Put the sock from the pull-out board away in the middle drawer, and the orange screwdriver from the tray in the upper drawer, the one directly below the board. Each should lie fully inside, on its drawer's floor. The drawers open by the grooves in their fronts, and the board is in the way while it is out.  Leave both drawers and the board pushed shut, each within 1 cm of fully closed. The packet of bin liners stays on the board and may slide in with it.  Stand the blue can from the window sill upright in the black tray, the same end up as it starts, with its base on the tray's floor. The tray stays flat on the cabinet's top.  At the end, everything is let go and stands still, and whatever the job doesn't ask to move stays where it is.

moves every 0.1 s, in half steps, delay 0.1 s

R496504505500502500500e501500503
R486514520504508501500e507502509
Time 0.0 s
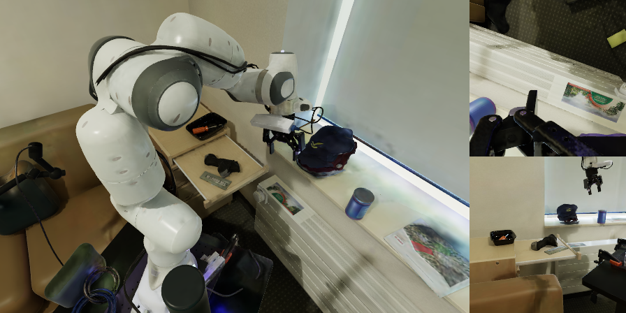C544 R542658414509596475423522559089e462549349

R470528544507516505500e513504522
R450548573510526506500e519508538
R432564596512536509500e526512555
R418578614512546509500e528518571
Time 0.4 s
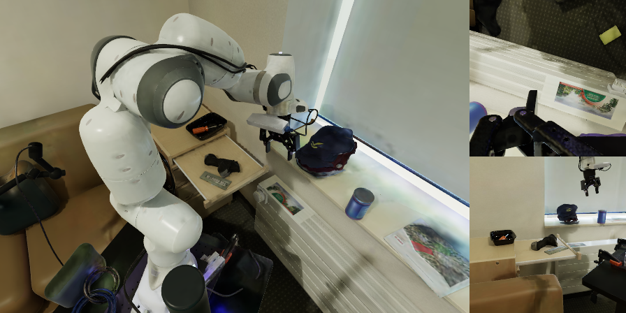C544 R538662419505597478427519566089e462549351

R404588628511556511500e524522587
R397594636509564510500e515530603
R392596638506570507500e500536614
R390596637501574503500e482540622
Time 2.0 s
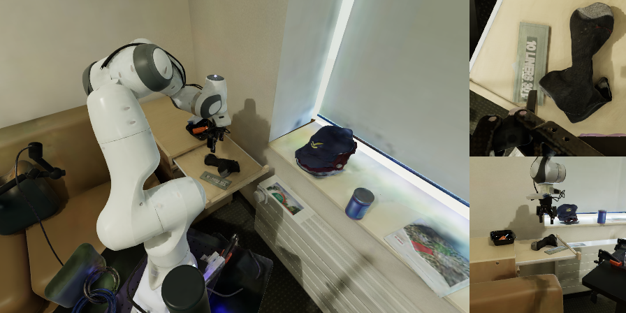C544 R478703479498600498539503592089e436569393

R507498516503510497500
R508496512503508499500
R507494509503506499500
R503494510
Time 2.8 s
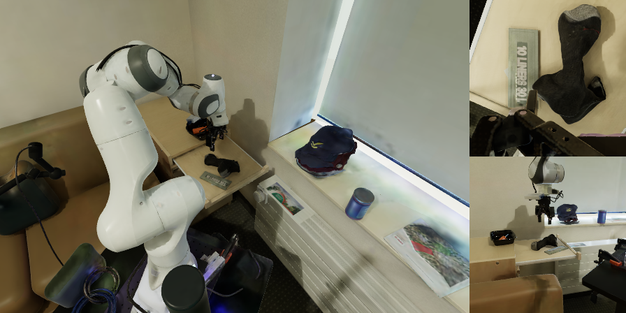C544 R479703481500600500544500590089e433571394

hold
hold
hold
hold
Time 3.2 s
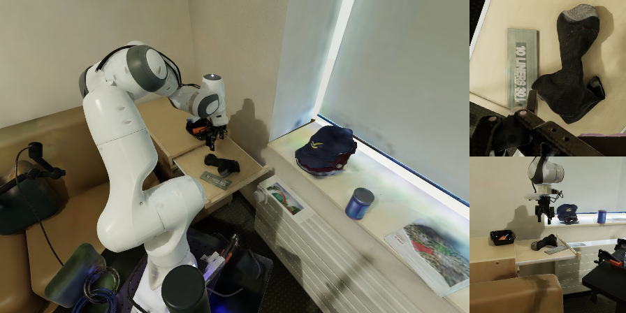C544 R479703481500600500544500590089e433571394

hold
R499518502500500500486
R499538502500498500486
R498580506500496500488
R499618508500494500500
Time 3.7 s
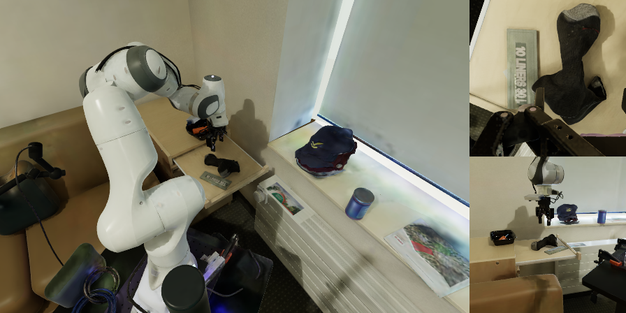C544 R478706481500600500545500589074e432574396

R503634510500492500500
R509634510498492499500
R511620511499492502500
R507604514501494503500
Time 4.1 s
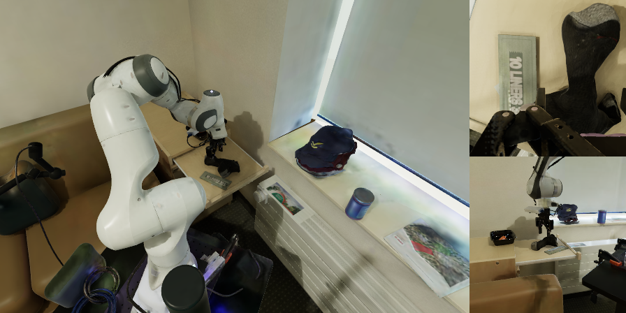C544 R478725481502600499544500590074e431583404

R505584515501494503500
R503570514503496503500
R501544513502496505500
R499524513502496505500
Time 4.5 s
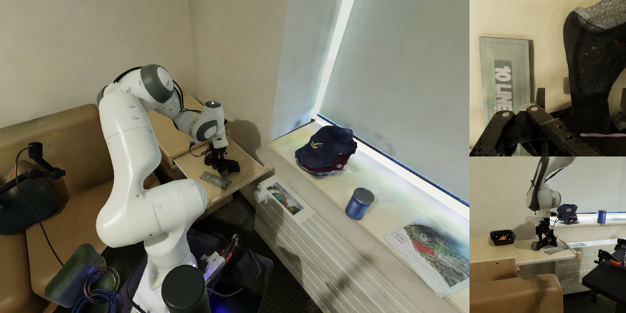C544 R479735481502600499544500590074e431591409

R498510510502494505460
R496504509502494505460
R495502507502496505460
R496504505502496505460
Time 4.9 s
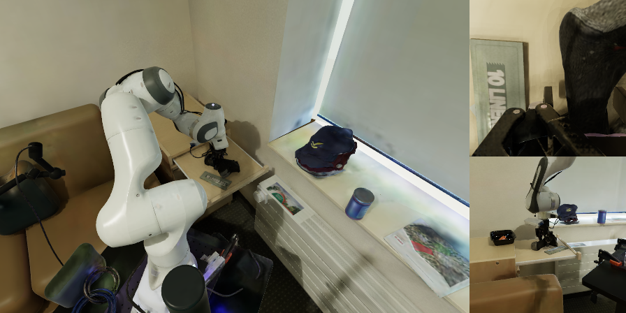C544 R479737482502600499544500590057e432593410

R497502501502496505460
R499500502503498503460
R498498499501500503467
R496494500501500503473
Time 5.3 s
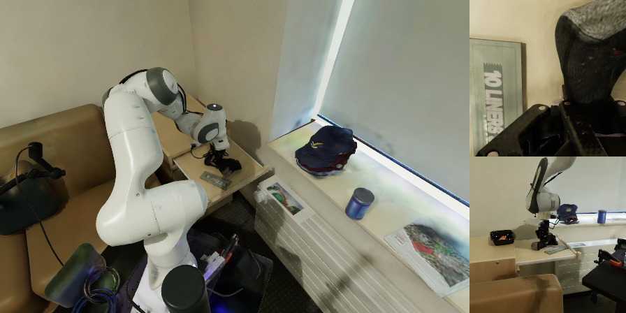C544 R480738483500600500542500591028e433593411

R494494500500500500473
R494494498500500500473
R494494498
R497496497
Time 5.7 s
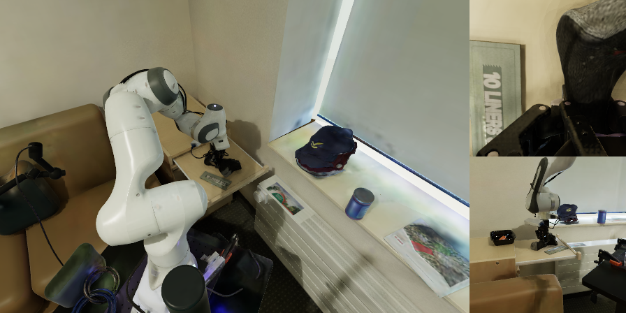C544 R479738483500600500542500591027e434593411

R498496495
R500498494
R501500492
R501500492
R500500494
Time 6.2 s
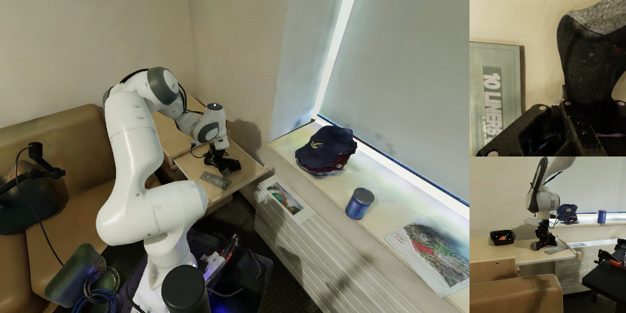C544 R479738483500600500542500591027e434592410

R500498496
hold
hold
hold
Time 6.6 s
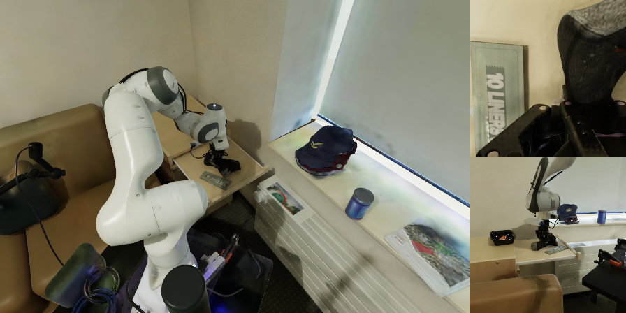C544 R478738483500600500542500591027e434592410

hold
R504500500
R499484504
R493466508
R477430515
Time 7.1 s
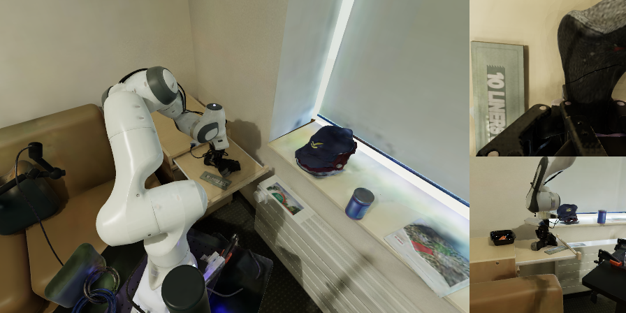C544 R478737483500600500542500591027e433591410

R463398518
R435380528
R413372536
R386402550496504505490
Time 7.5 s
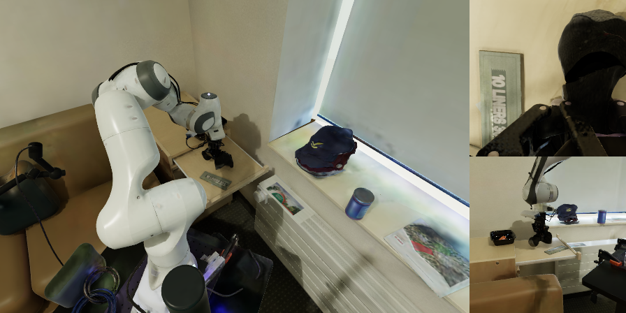C544 R474724488502600501542498591027e430586405

R371434561496504505490
R364466573497504503490
R367488581496504499490
R369500588495506496490
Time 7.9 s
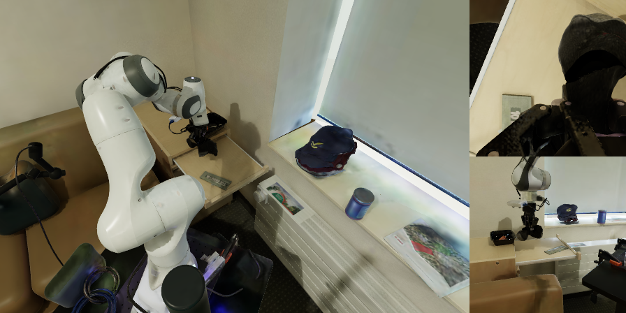C544 R453711496498600502543499590027e424581400

R368510594495506496490
R366516600495504496490
R365518602495504496490
R373526598495504496490
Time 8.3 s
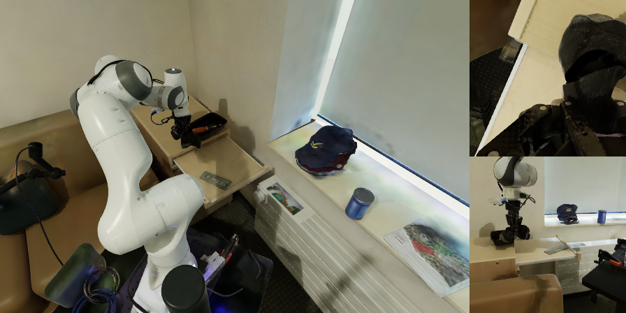C544 R432708507498600502546499589027e419587401

R382532593496504494490
R410558576494502493490
R435580562493500495490
R465602546495500496490
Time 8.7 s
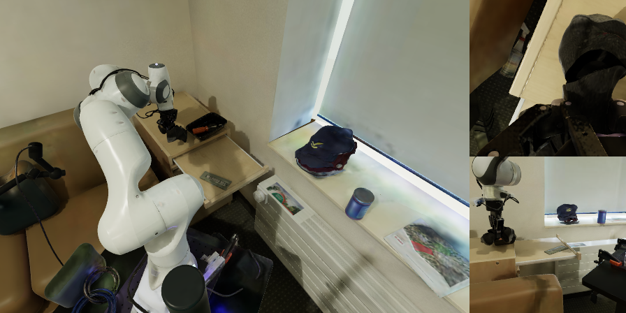C544 R413709519499600502548499588026e415599406

R483614536
R493606528
R492594525
R489568523
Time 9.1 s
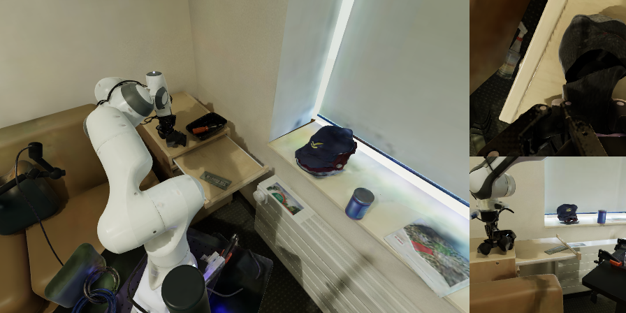C544 R412720521502600501548499588026e415609409

R486546520
R485534516498500506540
R486528514498500506540
R487526510498500506540
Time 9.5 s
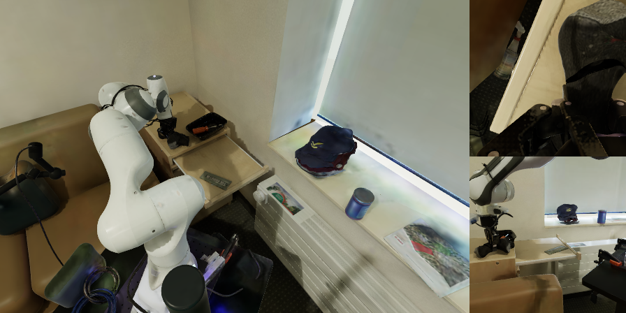C544 R412724523503600501547498588031e415613411

R488528508498500506535
R490524505498500506527
R489514506499500504518
R489502506499500504509
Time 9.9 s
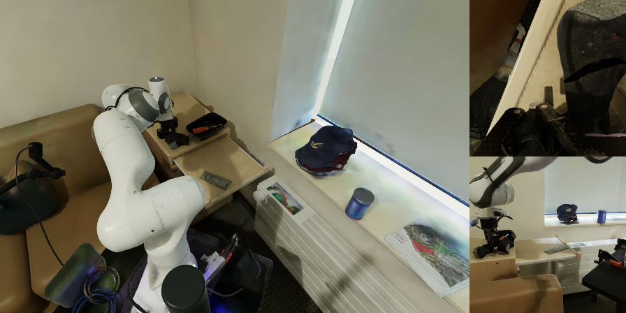C544 R412728523501600500548499588066e417616412

R490494505
R490492503
R496494500
hold
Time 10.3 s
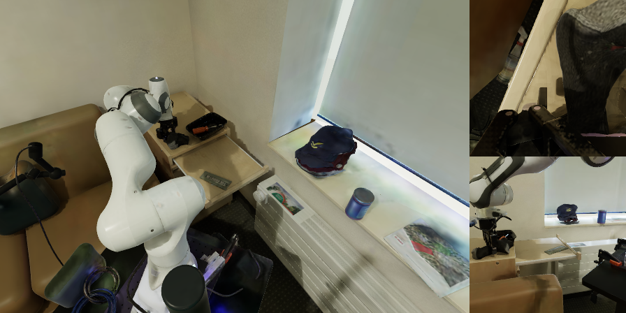C544 R410728524500600500548500588071e417617413

R503500497
R504500495
R503500497
R501500496
R501500496
R501500496
R501500496
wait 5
R498478499
R498458499
R501412496
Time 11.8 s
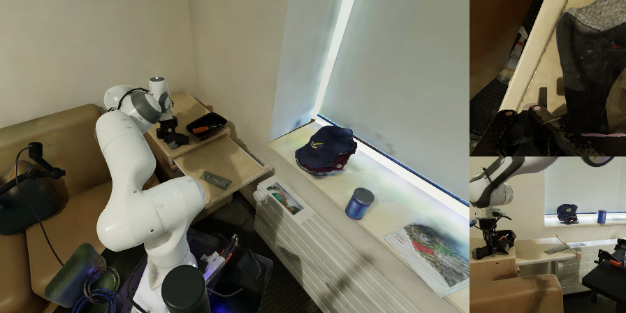C544 R411727524500600500548501588071e418616413

R506374491
R538376453501490503470
R572394416502480507470
R603442375502470512473
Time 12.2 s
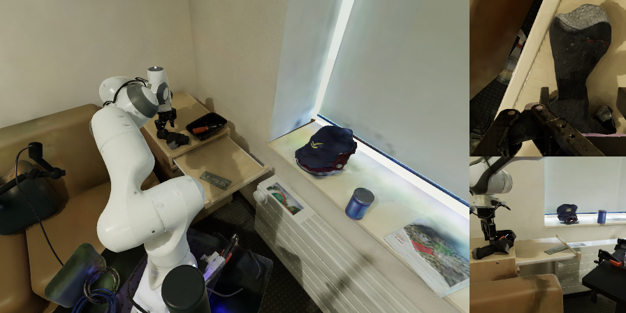C544 R413711524498600501546500589058e418605409

R621478352503466514482
R624502338504462517492
R618508336505462519500
R611506339509462521500
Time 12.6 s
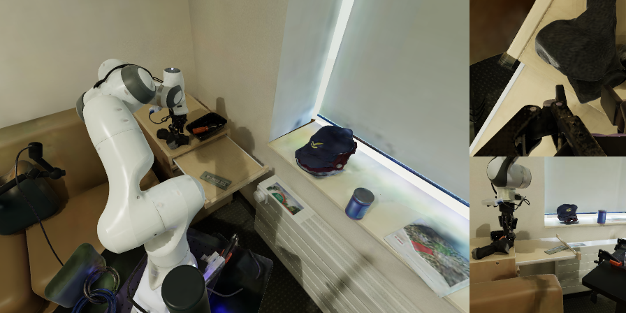C544 R431711508492600501533502594040e421589403

R608500347510462523500
R607494353512462524500
R609490360513462522500
R610488367513462522500
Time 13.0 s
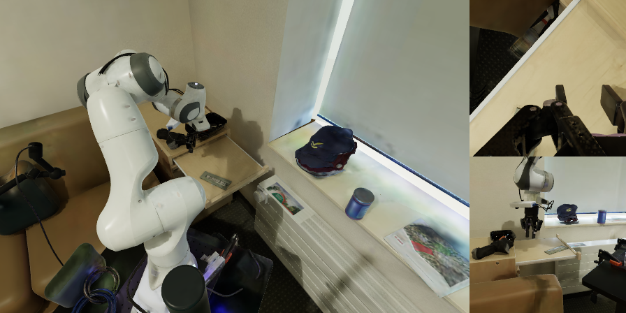C544 R451715483481598500513503599040e432576398

R611488372513462520500
R613490377515462521500
R615492378516462519500
R614494380513464520500
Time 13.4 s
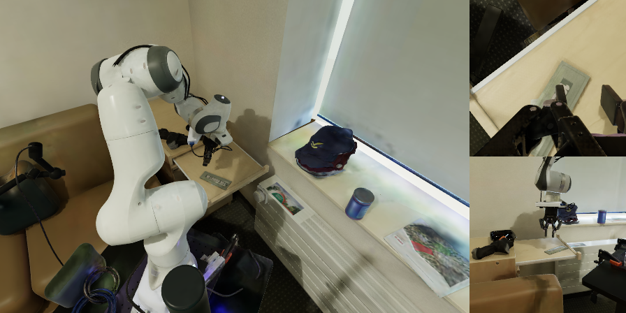C544 R467716465472596499497500600040e443569394

R612496379513464520500
R613496383513464522500
R617498383513464520500
R611520393516460519500
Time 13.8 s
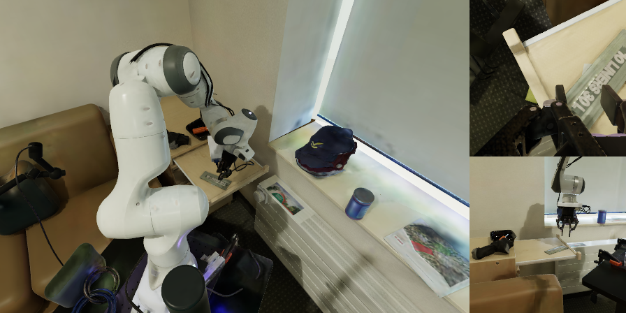C544 R486719443461592497478494597040e456567393

R608544401519458516500
R582584434529456509500
R558620463536458501500
R533644492539462498500
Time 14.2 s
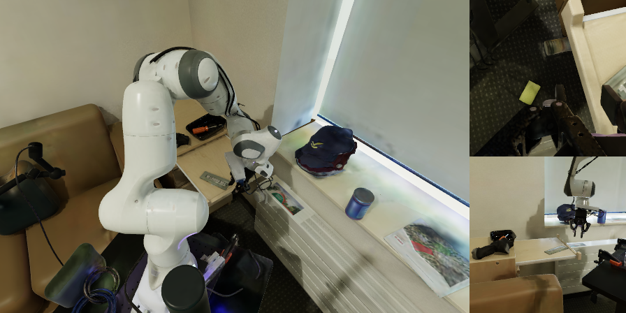C544 R497724431454589501464480591040e466570394

R524658510539464494500
R524638516533470494500
R528614517526476493500
R535574516516484491500
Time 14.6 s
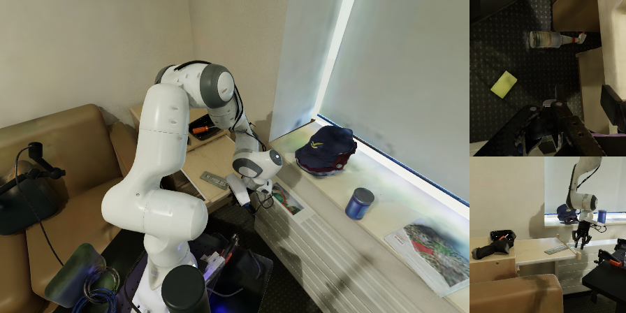C544 R496742429452587510451463579040e473581402

R536542517510492491500
R535520516506496491500
R531510514506498491500
R529508509503498493500
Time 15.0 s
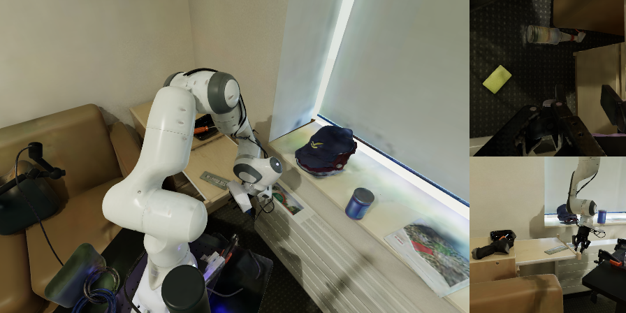C544 R496748431452587512447460575040e477587405

R528510507503498493500
R522508504502498494500
R516508502
R509508499
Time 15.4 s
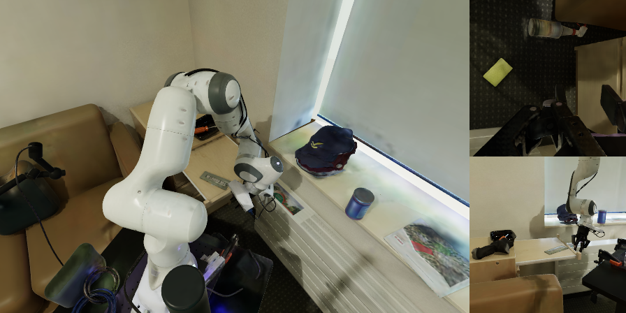C544 R499749432454588513446461574040e477587405

R503506499
R498504499
hold
hold
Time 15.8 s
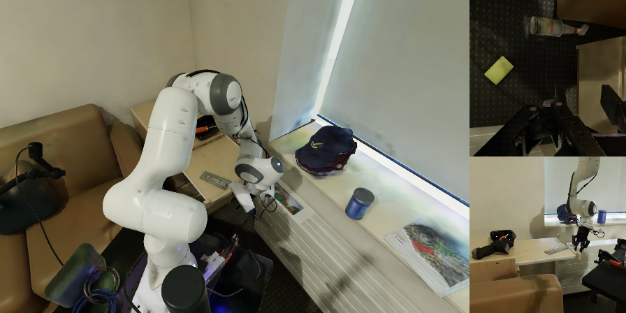C544 R500750431455588513445461574040e478588405

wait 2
R492498510
R486500520
R477500532
R470500538
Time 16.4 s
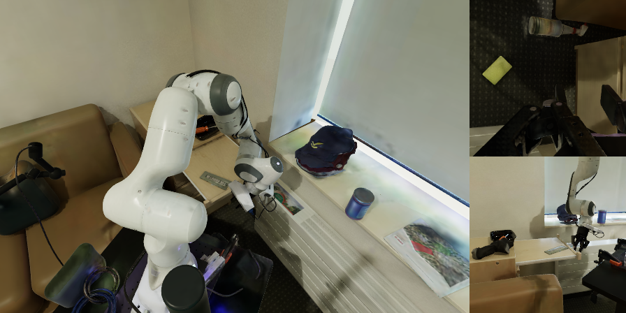C544 R499750433454588513445460573040e477588405

R467502541
R467502541
R459502550496504499500
R453504559499506497500
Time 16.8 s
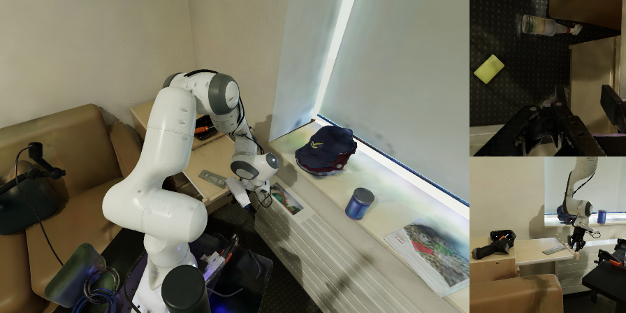C544 R495750439454588514444459572040e475588406

R443506574500506494500
R433506588503508493500
R426506595503508493500
R422506600503508493500
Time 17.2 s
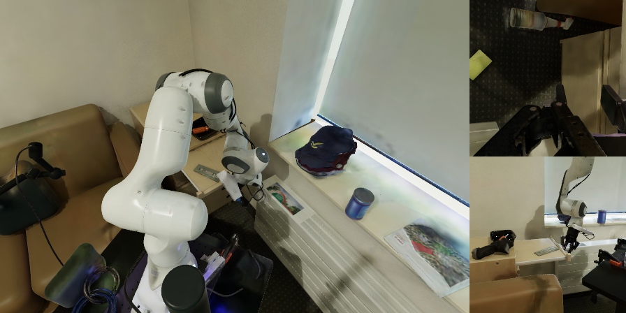C544 R485750452457588518445459572040e470589408

R424508599503506493500
R427508598503508493500
R429510599505508493500
R431512598505508493500
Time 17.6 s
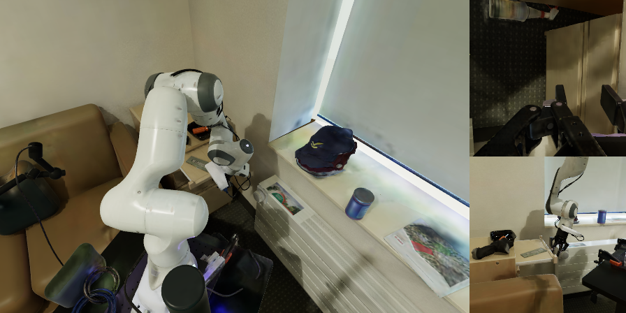C544 R474750465460589521445458572040e463590410

R432512596505508493500
R434512596503508493500
R440512588502506494500
R444512583500506496500
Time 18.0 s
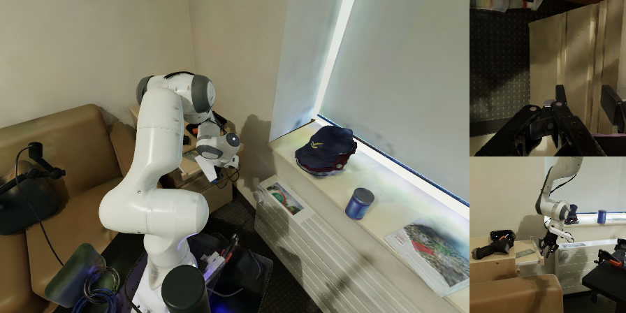C544 R464750479463589525445457572040e457593413

R448512576
R452512573
R454512568
R457510565
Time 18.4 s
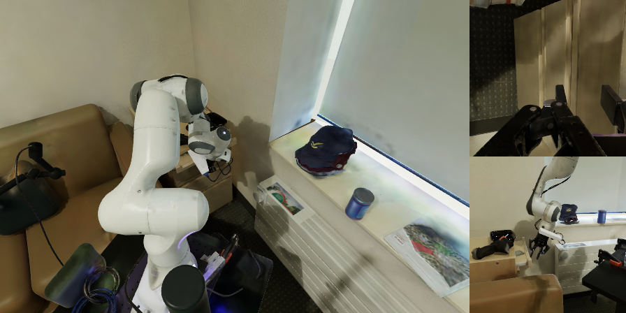C544 R455750491463589527447456572040e452597415

R467510551
R475508542
R483506532
R485504528
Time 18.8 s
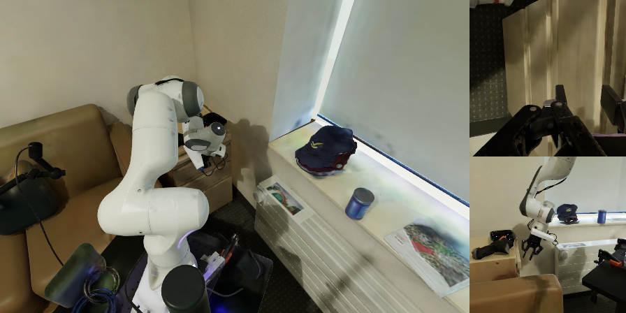C544 R449750499463589528447455572040e448601416

R486502525495500496500
R486502525495498496500
R490504515495498496500
R494506509495498496500
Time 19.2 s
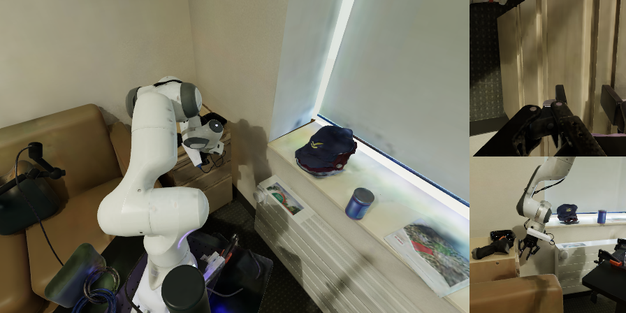C544 R447749503464589528447456572040e447602417

R497506503
R497506503
R495504502
R495504502
